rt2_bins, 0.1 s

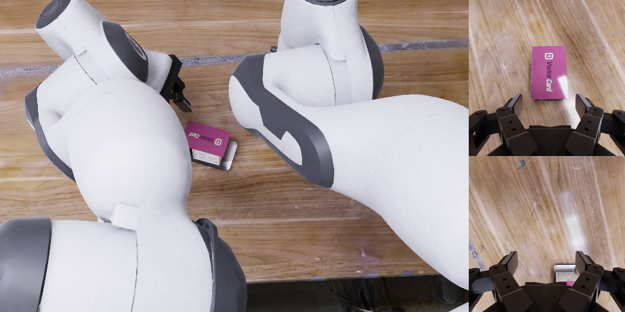R 562 -94 168, 0 0 -100, -94 34 0, 74. L 583 113 88, -16 -44 -88, -94 35 0, 68. Camera 157 35 1006, 36 -2 -93, -6 -100 0

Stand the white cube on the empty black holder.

0 128 128 128 128 128 128 34 130 132 139 128 128 128 52
